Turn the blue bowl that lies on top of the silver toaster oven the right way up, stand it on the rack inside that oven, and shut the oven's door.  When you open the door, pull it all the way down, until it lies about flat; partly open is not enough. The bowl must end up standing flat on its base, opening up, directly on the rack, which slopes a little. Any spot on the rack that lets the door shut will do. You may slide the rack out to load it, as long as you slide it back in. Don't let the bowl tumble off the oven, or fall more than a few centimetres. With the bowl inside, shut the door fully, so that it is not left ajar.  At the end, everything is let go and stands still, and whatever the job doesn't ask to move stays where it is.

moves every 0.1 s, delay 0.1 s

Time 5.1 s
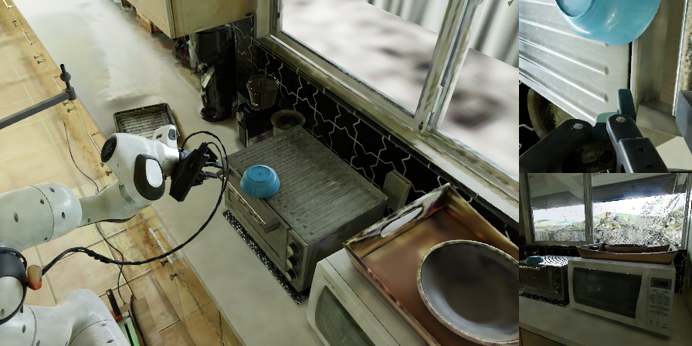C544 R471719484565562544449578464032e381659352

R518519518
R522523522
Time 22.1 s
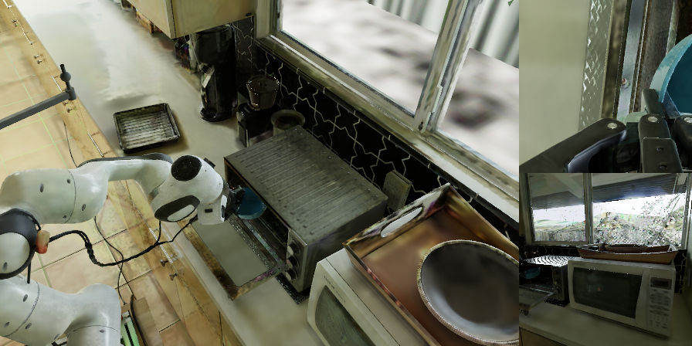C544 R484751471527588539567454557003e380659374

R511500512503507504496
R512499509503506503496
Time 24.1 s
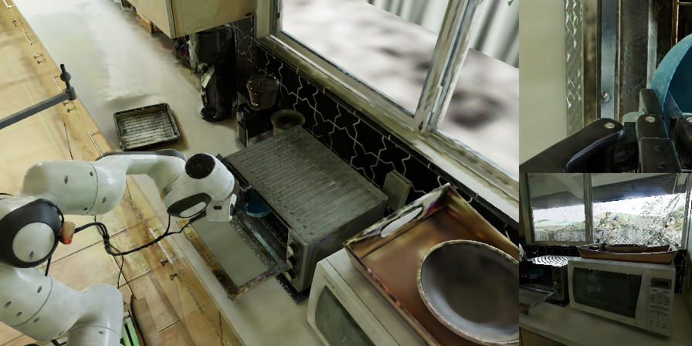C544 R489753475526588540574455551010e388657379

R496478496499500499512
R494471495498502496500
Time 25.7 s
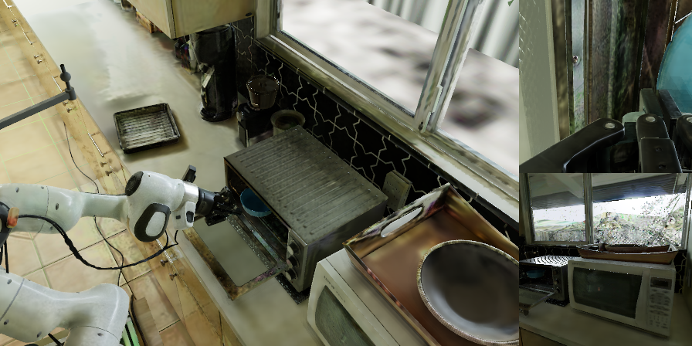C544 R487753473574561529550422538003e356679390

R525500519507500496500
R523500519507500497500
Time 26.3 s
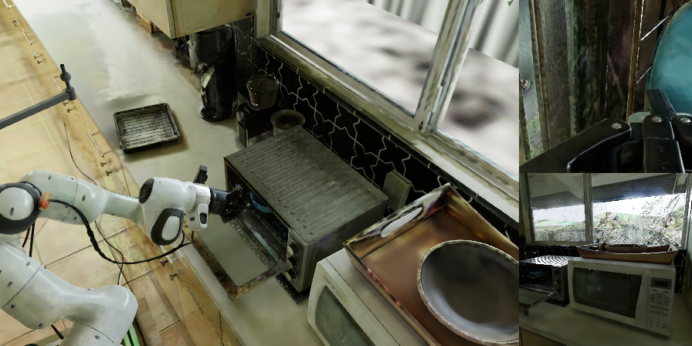C544 R497754480579552533543415532000e365679403

R485494494500500505500
R470489488497500508500
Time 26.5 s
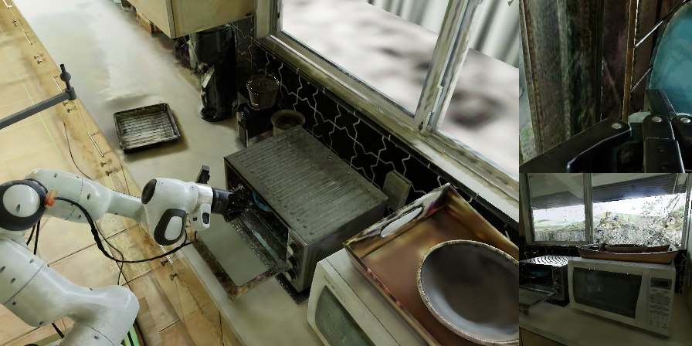C544 R498754480579552533543415531000e366678404

R463487483495500509500
R463486480494500508500
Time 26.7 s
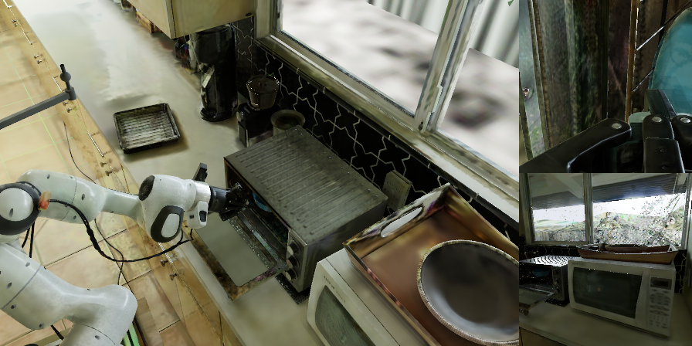C544 R494753480576556533547418532000e364678400

R473488481495500505500
R480489483495500504500
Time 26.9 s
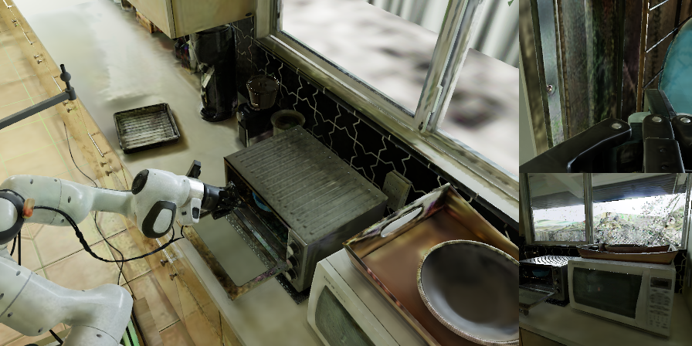C544 R488752479573560532551421534000e359678394

R485490485495501503500
R486490487496501503500
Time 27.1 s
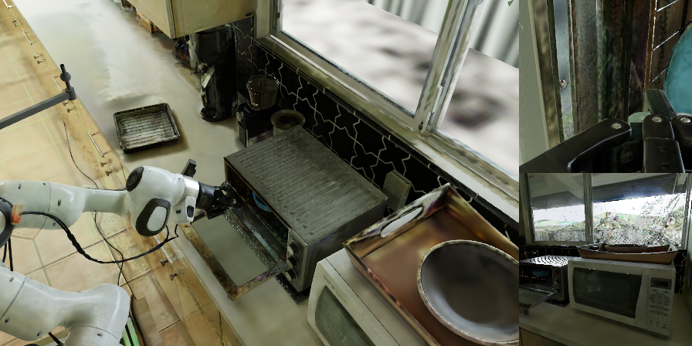C544 R485751478572562531552422535000e356679390

R487490489496500503500
R487490491497500503500
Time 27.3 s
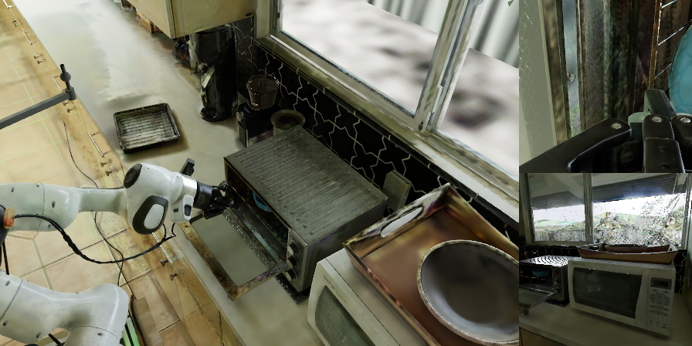C544 R483750477571564529554424536000e354680388

R488491492497499503500
R489491493497499503500
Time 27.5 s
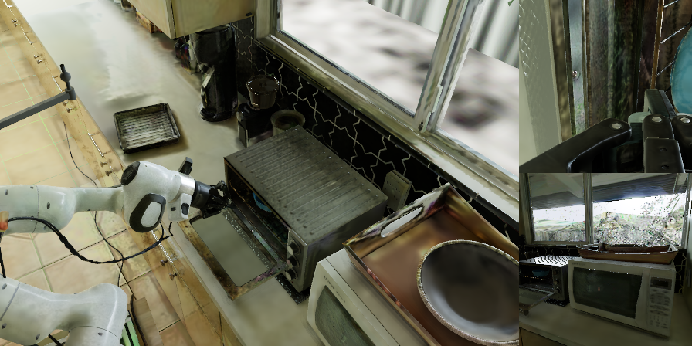C544 R481749476570565528555425537000e352681386

R489492494497499503500
R490492495497499503500
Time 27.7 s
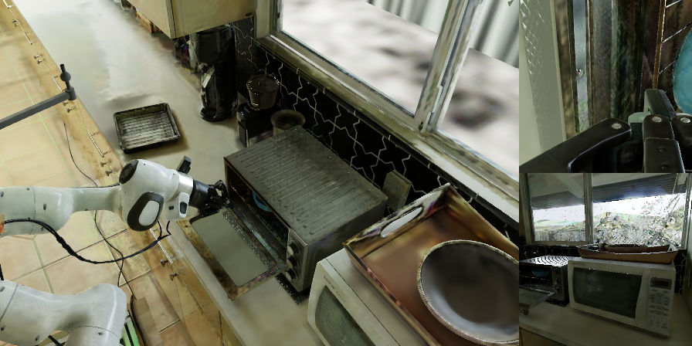C544 R480749476570566528556426537000e351682385

R492493496497499502500
R495493497
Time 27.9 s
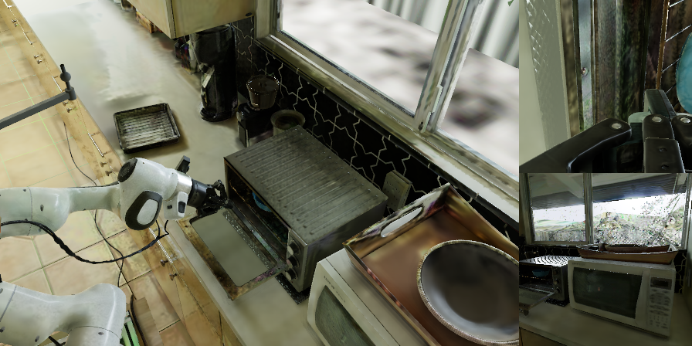C544 R479749475569567527557427538000e350682384

R497494497
R497495497
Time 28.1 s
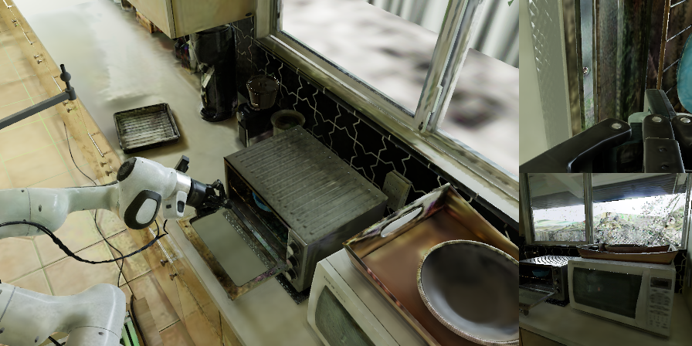C544 R478748475569567527557427538000e350683383

R498495498
R498495498
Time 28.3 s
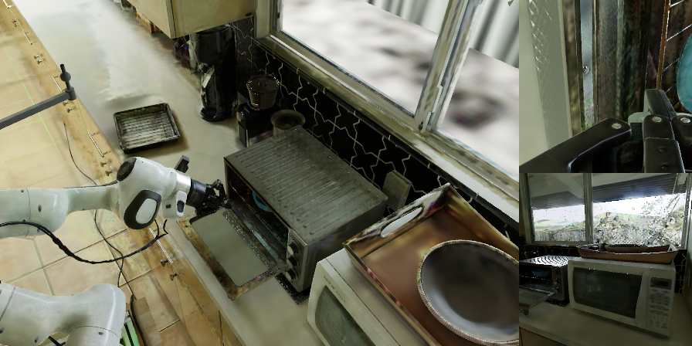C544 R478748475569567527557427538000e350683383

R498495498
R498496499
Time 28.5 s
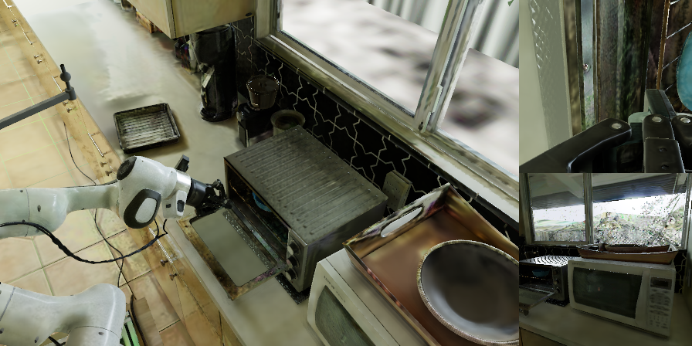C544 R478748475569568526557427539000e349683383

R498498500
hold
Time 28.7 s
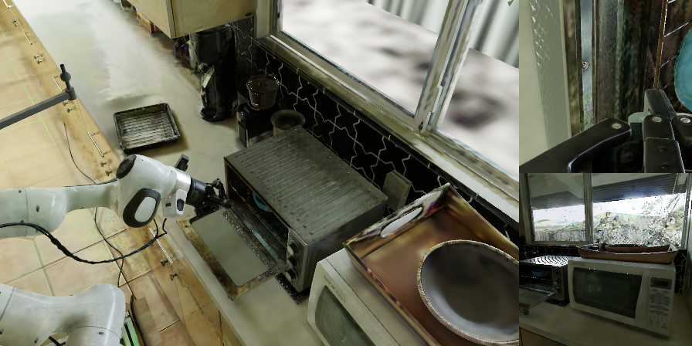C544 R478747474568568526557428540000e349683382

hold
hold
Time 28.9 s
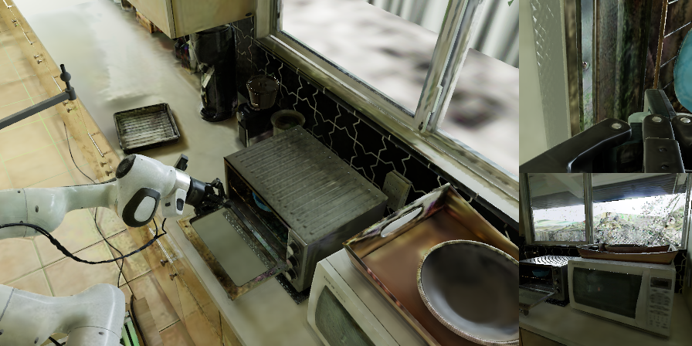C544 R478747474568568526557428540000e349683382

hold
R489504496501499501514
R478506493501499502506
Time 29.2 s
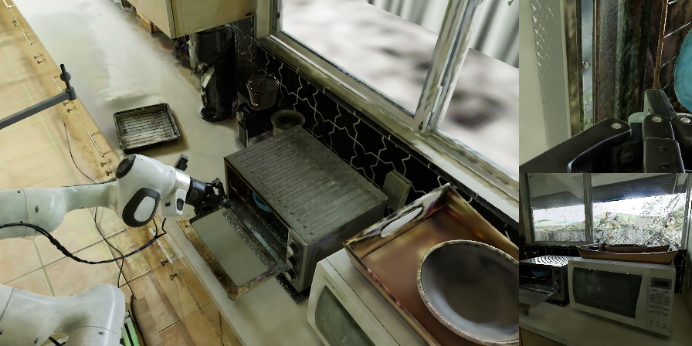C544 R478747474568568527557428540001e349684382

R466511488501498503516
R459515483501498502508
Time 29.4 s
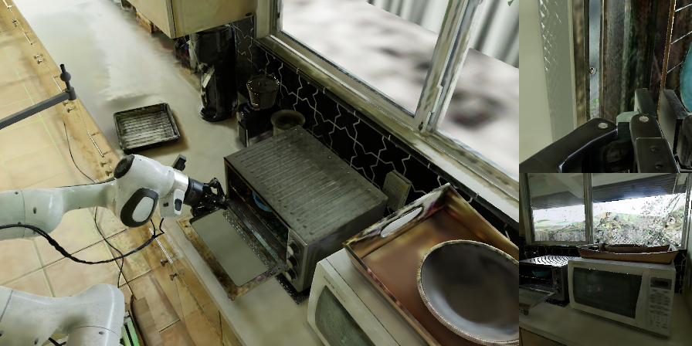C544 R474748475566570527558429540010e348684380

R457517479501499502510
R459522478501500502516
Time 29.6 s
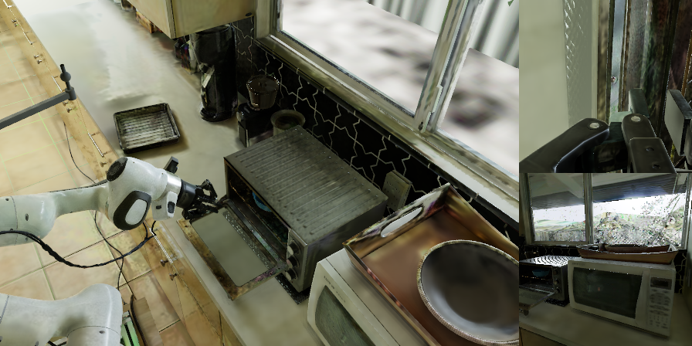C544 R468750474564571529558431542019e346685374

R463524478502500502515
R466527479503501502512
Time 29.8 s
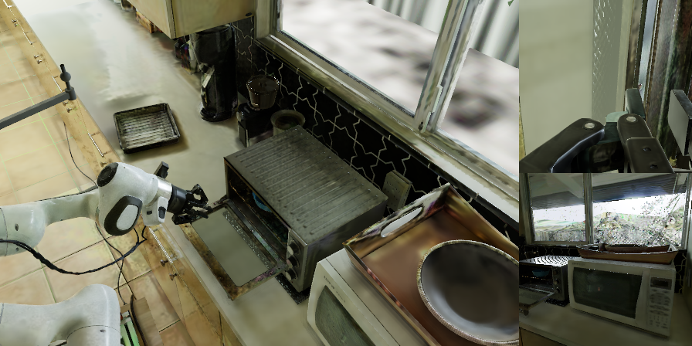C544 R461753472562573530559432544027e344687368

R477522483502502501500
R480527486503501502505
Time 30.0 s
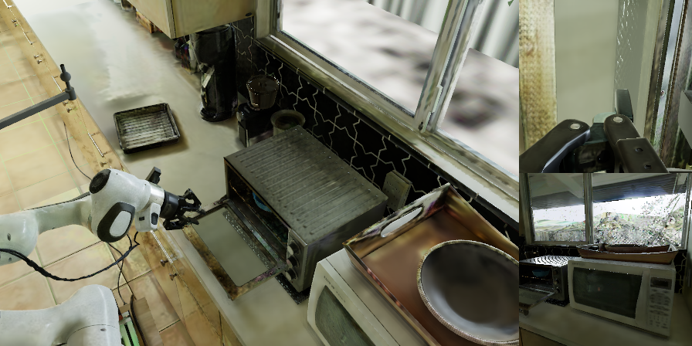C544 R455757469560574531559433545034e343688362

R481531488503500503505
R479538489504499504500e506493488
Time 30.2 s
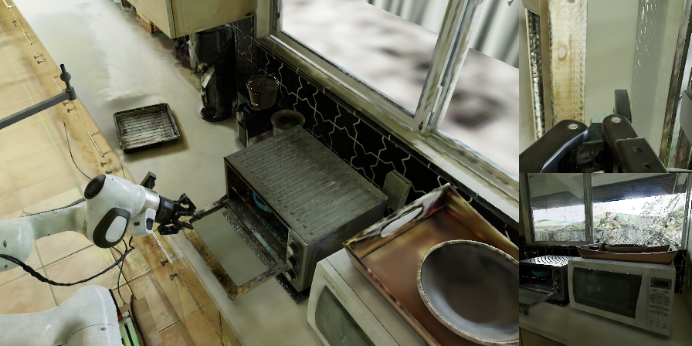C544 R451760468559574532560434545038e343689359

R485530492504500503500e506492492
R489535494504499503500
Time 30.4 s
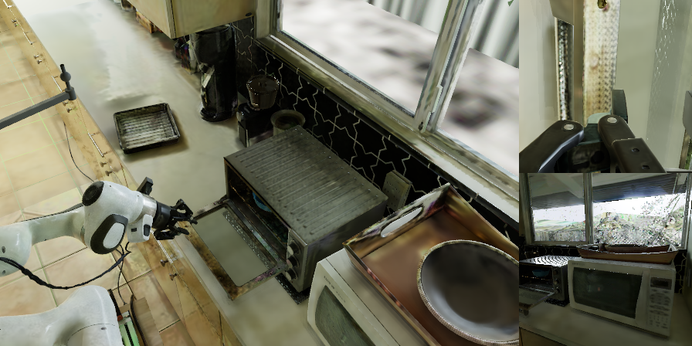C544 R448765467557575533561435545040e343689357

R494538496504498504500
R503541501503498504500
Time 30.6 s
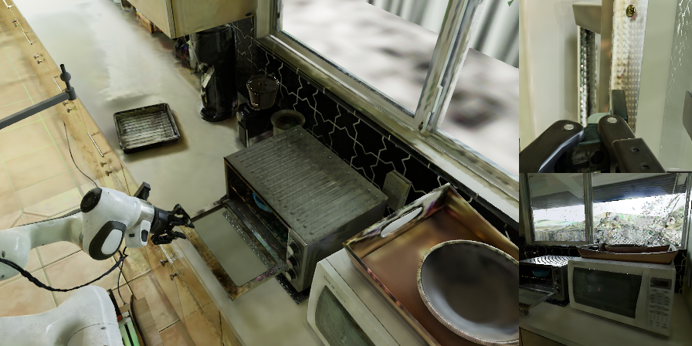C544 R446769466556575535561434544040e343688357

R511541505502499504500
R515529508501500503500e536461553
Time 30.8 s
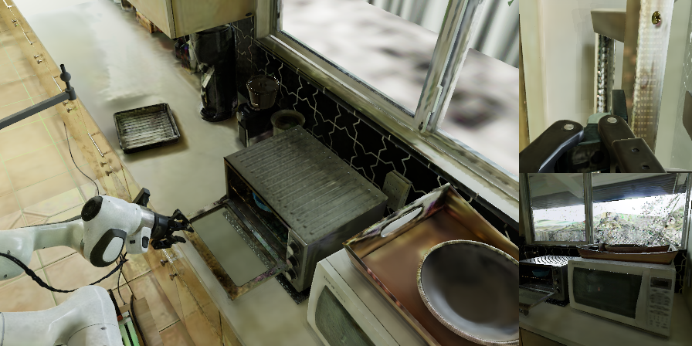C544 R446774466555575537561434544040e346684360

R515517510501500504500e529471543
R508499512501500503500
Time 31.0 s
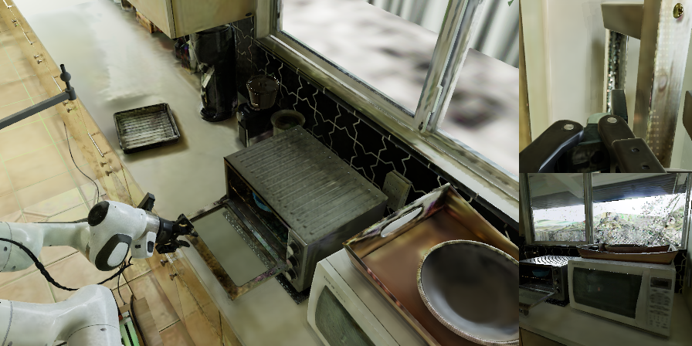C544 R449778466555576536562435544040e350680367

R504486512
R501475509502499500500e491508486
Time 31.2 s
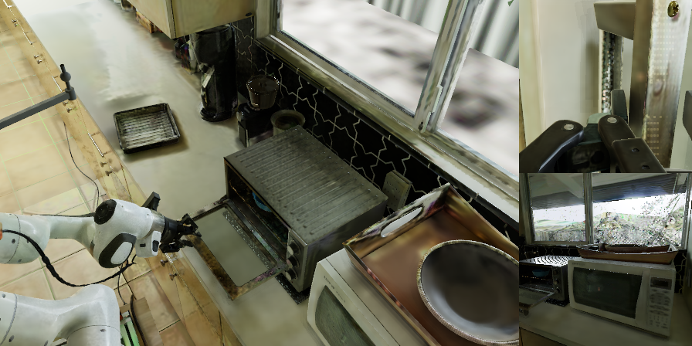C544 R450778467553577536563436544040e352678370

R502466506
R505458507502499497500
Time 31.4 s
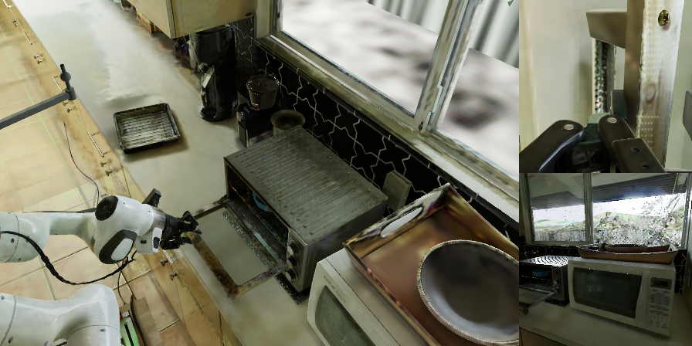C544 R450776468552577536564437543040e351678369

R509455508501499496500
R515456510501500495500
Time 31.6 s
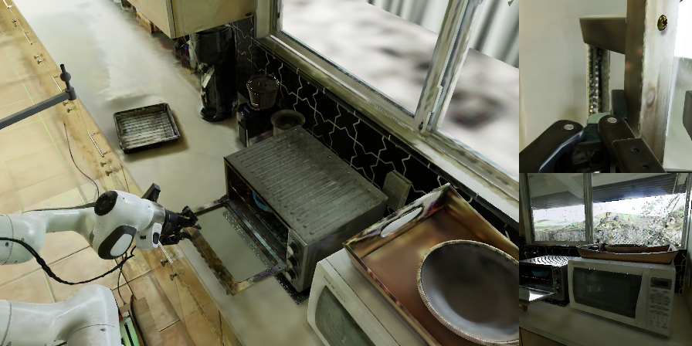C544 R451771469551577538564436543040e349680365

R521458512501500495500
R526461514500500496500
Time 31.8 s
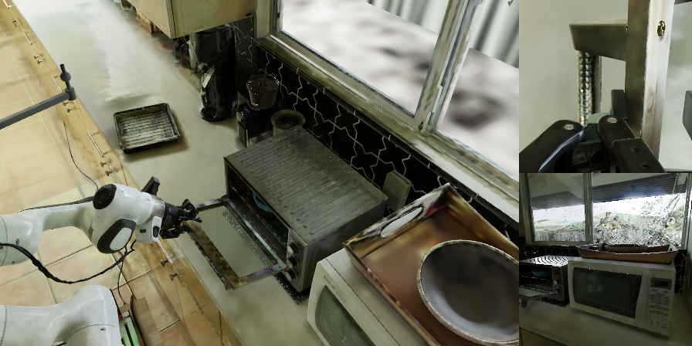C544 R452764471552576539563435542040e347682364

R531464516500501496500e501500523
R533464517499501497500e503498528
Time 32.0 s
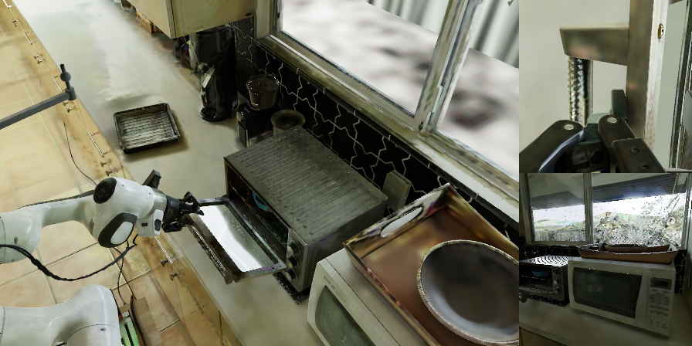C544 R454758473553574540562433542040e347683364

R534462518499501497500
R534461519499501497500
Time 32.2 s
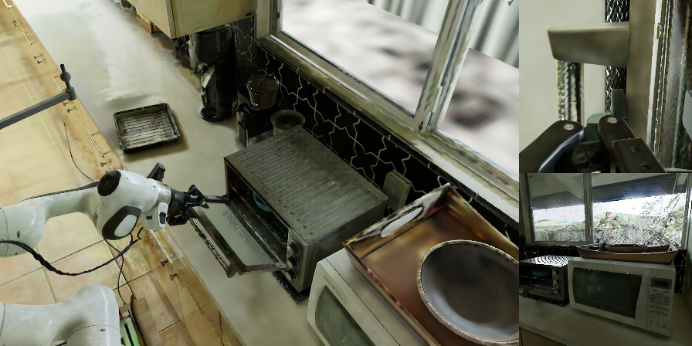C544 R459753476554574541561432541040e347683368

R534461520
R535464521499501498500
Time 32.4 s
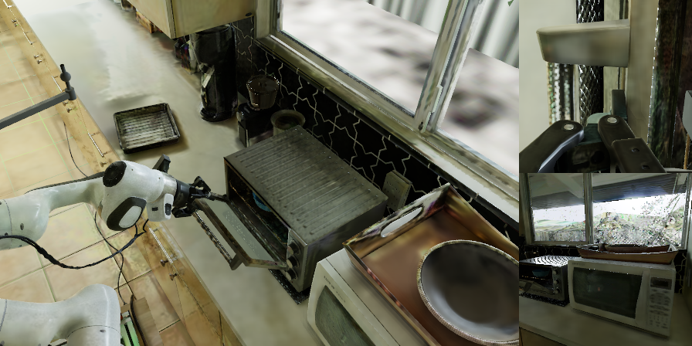C544 R463747479555573541560431541040e348682371

R536467522499501498500
R538473524
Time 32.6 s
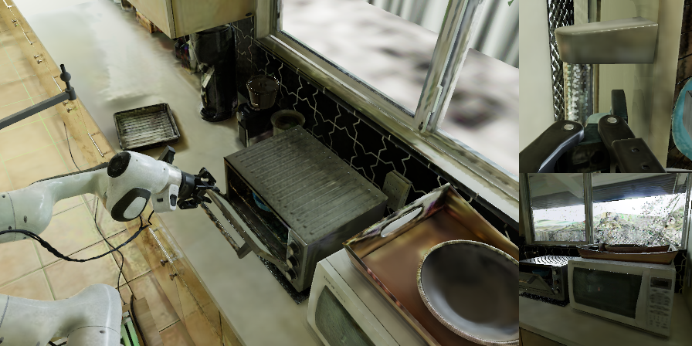C544 R467741481557572541559430540040e349682375

R538478524499500499500
R536485524
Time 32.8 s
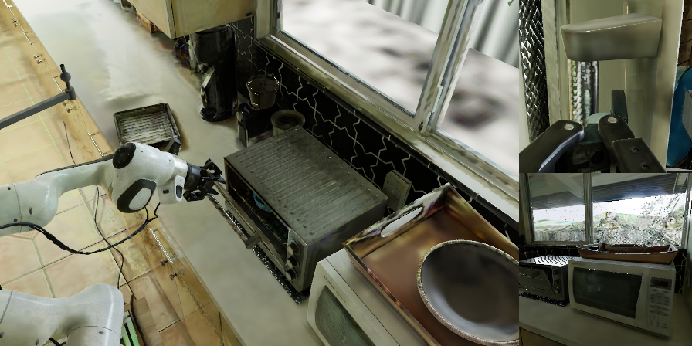C544 R472736485558570541558429540039e351681380

R533490523
R528497521
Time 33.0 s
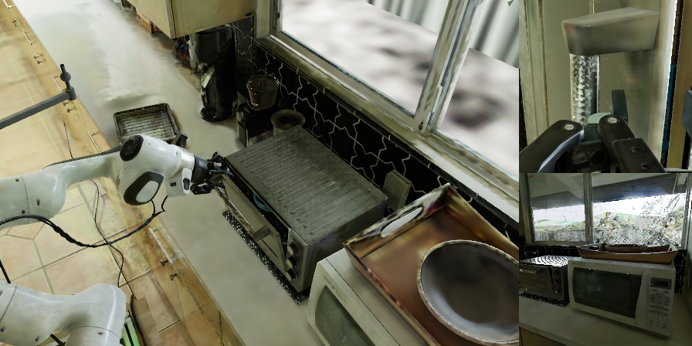C544 R478732487559570541557428539039e354679384

R525503520
R518505515
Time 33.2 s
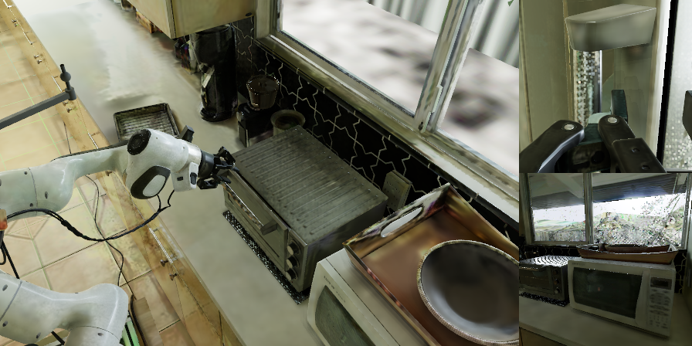C544 R482730490559570541558428539039e357677387

R513505512499499501500
R499493502
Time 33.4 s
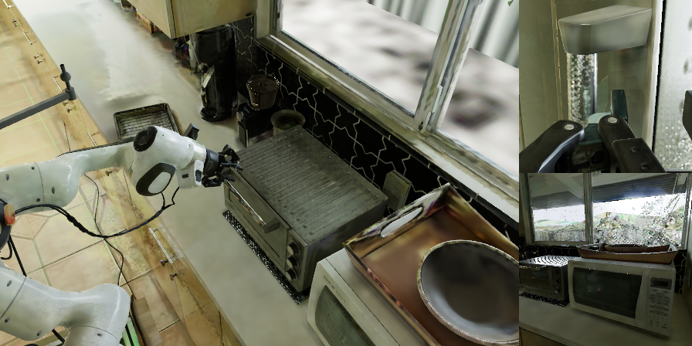C544 R484731492558571541558429540039e359676390

R488482495
R477469486500500499515
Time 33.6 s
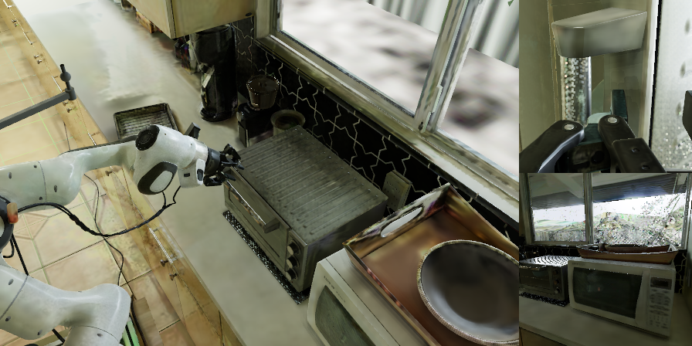C544 R484730492557571541558429540039e360675389

R471459479500501499515
R469454474499502498540
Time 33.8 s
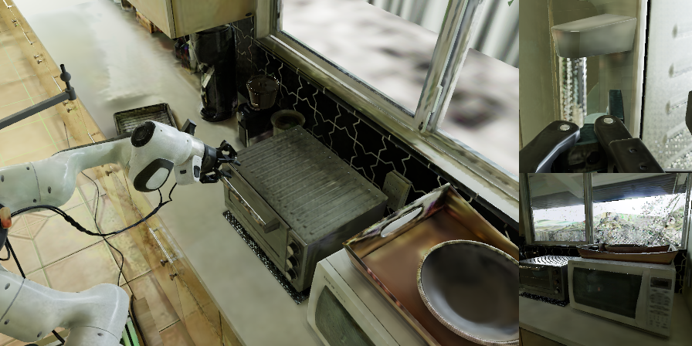C544 R480725492556571543558430541048e358676386

R470454471499503498536
R481470475499504498534
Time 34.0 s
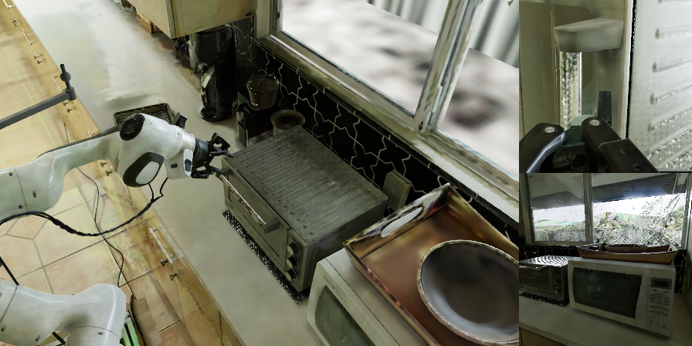C544 R475717489555571544557430542058e354678381

R493485481500505498526
R503499486499506499517
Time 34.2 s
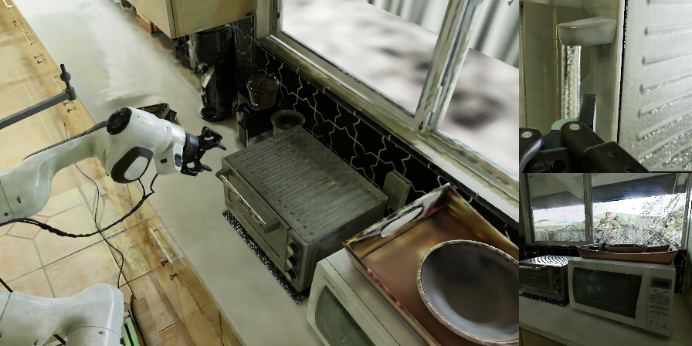C544 R470711487555571545556429543076e350680377

R508506488499506499508
R509507490499506500500
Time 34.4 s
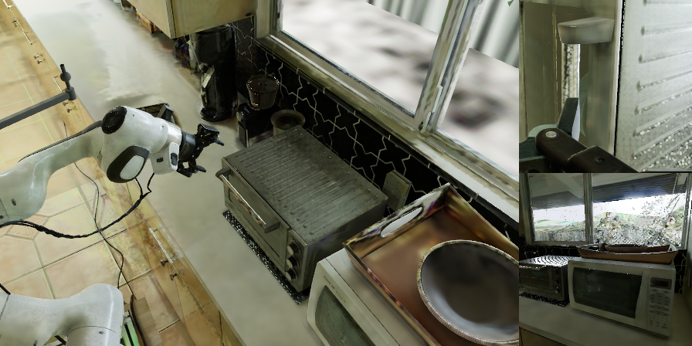C544 R469710486556570544556429543089e349682376

R509505491499506500500
R507504493500505500500
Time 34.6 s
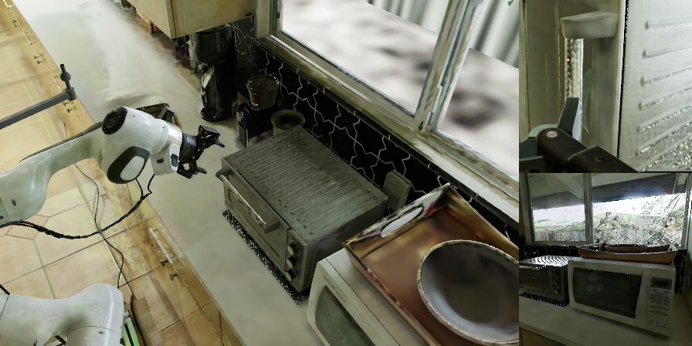C544 R470711485556571543557429542088e349682376

R505502497500503500500
R503500499
